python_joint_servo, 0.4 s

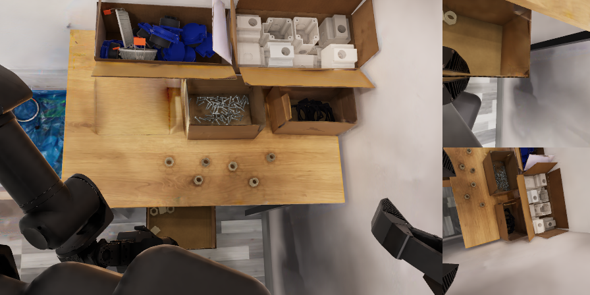R joints -43 -171 -3 -118 -170 68 8, 269 -224 438, 55 10 -83, 16 -99 -1, 94. L joints 88 140 28 -150 69 8 50, 132 14 -58, 22 -61 -76, -94 -34 1, 4. Camera 143 50 865, 26 -7 -96, 30 -94 15
right.servo_j([-0.757, -2.991, -0.056, -2.054, -2.962, 1.187, 0.146])
right.gripper.move(0.094)
left.servo_j([1.541, 2.435, 0.483, -2.615, 1.197, 0.135, 0.865])
left.gripper.move(0.004)

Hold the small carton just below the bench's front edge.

right.servo_j([-0.706, -2.994, -0.087, -2.055, -2.960, 1.160, 0.117])
left.servo_j([1.540, 2.434, 0.480, -2.616, 1.195, 0.135, 0.862])
left.gripper.move(0.000)
